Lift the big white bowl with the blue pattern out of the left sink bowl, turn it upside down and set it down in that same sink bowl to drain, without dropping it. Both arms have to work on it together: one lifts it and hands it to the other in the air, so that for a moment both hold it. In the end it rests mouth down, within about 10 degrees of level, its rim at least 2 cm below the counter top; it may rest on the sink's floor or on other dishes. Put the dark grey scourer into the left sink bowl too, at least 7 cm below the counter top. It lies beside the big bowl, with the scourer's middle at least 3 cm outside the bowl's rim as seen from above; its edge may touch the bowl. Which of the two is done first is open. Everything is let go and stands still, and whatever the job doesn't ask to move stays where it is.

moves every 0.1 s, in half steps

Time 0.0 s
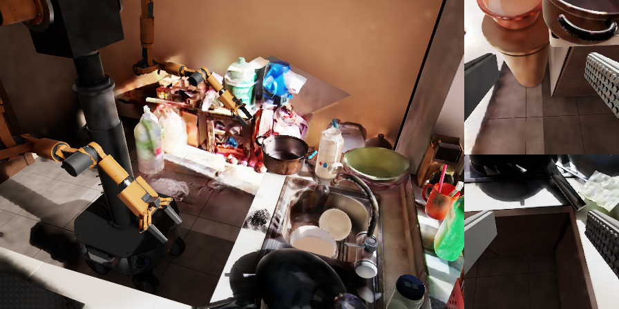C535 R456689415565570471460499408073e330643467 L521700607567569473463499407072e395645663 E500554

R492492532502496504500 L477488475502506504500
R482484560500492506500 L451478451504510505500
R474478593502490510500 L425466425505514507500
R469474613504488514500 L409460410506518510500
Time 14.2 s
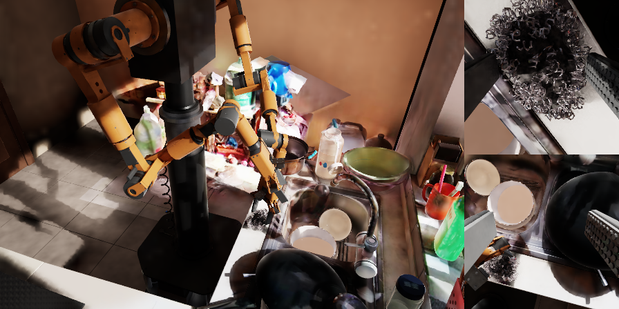C535 R540671440551586496491501400073e437648442 L524731470480597486442500581072e525620552 E500554

R500504500e517528500 L497532497e499530498
Re506514500 L497516499500500500460
L500506500500500500460
L504500499499500498460
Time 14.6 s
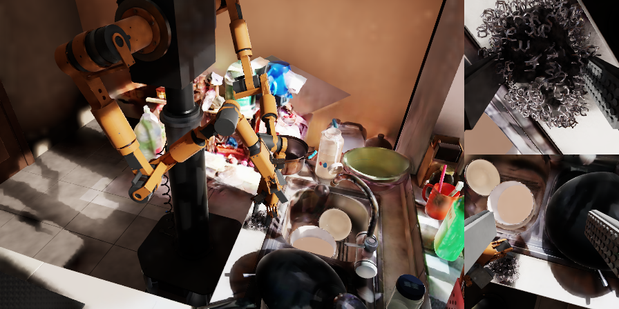C535 R540671440551586496491501400073e440651442 L524733469481597486442500581060e526624551 E500554

L498502501500500500460
L500502500500500500460
L499500498500500500460
hold
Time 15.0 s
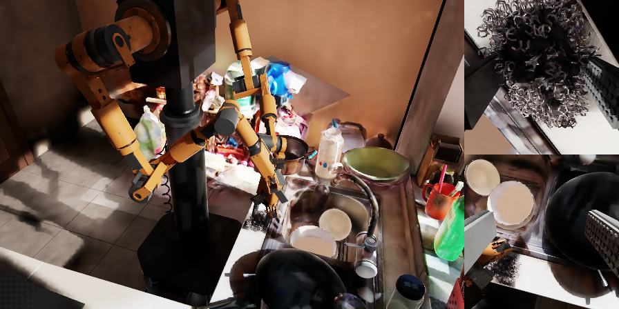C535 R540671440551586496491501400073e440651442 L524733469481597486442500581060e525624551 E500554

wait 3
L501480502
L501456502
L513438508502490499490
L528428518503478497490e497532539
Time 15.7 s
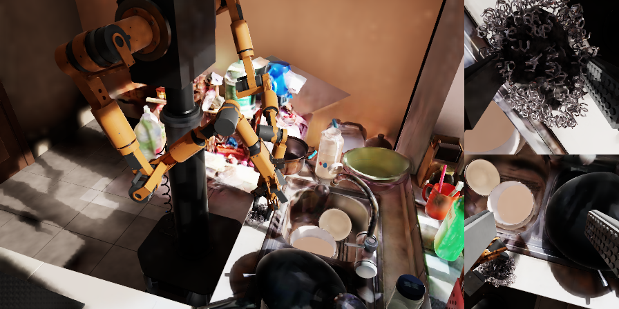C535 R540671440551586496491501400073e440651442 L524725469481597486439499579059e528625555 E500554

L554458538506454494490e479546548
L574492552510432492490
L582504558511430490490
L582504558510428488490e478528527
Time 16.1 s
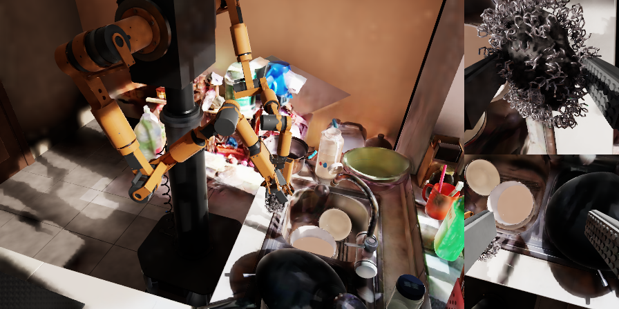C535 R540671440551586496491501400073e440651442 L541719480495599487408501538059e526633565 E500554

L583506560513428489490e476522515
L582506556511428490490
L581506554511428490490
L580504557511428490490
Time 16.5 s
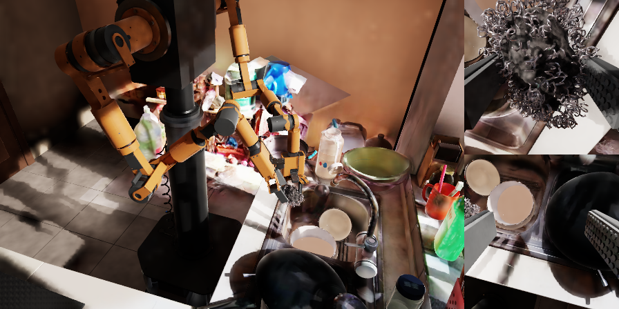C535 R540671440551586496491501400073e440651442 L559720493508600497402507482059e523635567 E500554

L580504557511430490490
L582504556511428490490e534474488
L566500542507444491490e542472492
L548498527506462494490
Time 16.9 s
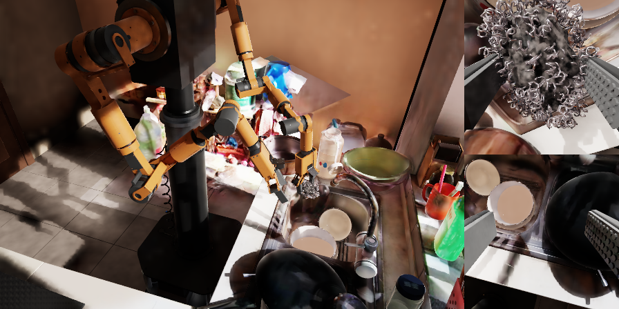C535 R540671440551586496491501400073e440651442 L574721504513599510421516440059e528631565 E500554

L525502517504480499490
L509498501
hold
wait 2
R500516500e497516499 L500514500e498518501
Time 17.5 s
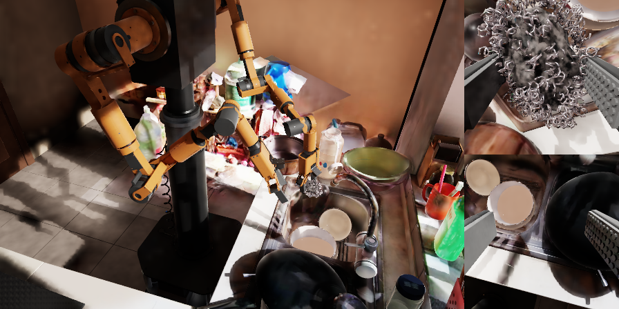C535 R540672440551586496491501400073e440652442 L576721506512599511425517436059e530630564 E500554

R500530500e497530499 L500528500e499532503
R500536500e498536501 L500536500e501536502
R500536500e498536501 L500536500e499536503
R500536500e498536501 L500536500e498536501
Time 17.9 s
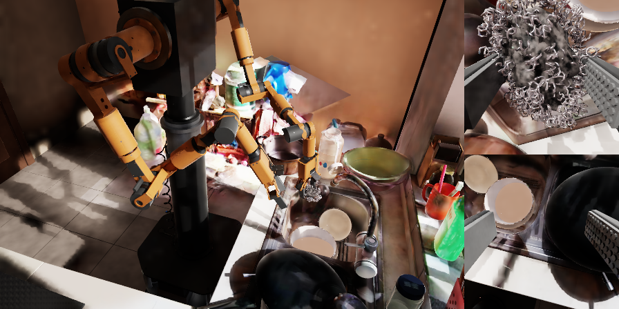C535 R540678440551586496491501400073e440657442 L576727505512599511425517436059e530636564 E500554

R500536500e497536499 L500536500e499536503
R500536500e497536499 L500536500e499536503
R500536500e498536501 L501536502e499536503
R500536500e498536501 L501536502e499538503
